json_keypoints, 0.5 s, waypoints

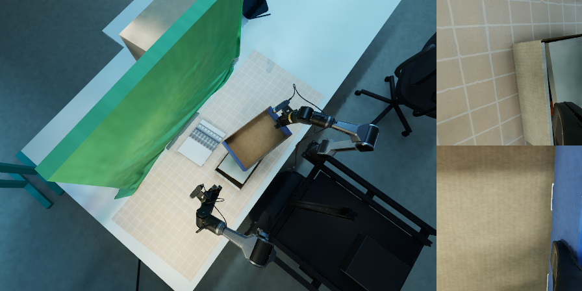R 290 -247 177, 31 -3 -95, -23 -97 -4, 8. L 336 241 147, 20 -57 -79, -10 -82 57, 0. Camera 319 238 1218, 13 -16 -98, -78 -63 0
{"right": {"points": [253.6, -243.6, 291.3, 293.6, -233.2, 177.7, 287.2, -260.8, 176.5]}, "left": {"points": [311.9, 309.8, 242.7, 334.7, 232.8, 153.0, 336.7, 249.2, 141.7]}}

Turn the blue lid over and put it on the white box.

{"right": {"points": [287.9, -163.3, 275.0, 314.1, -153.8, 157.8, 313.6, -173.8, 157.8]}, "left": {"points": [311.9, 309.8, 242.7, 334.7, 232.8, 152.9, 336.7, 249.2, 141.6]}}
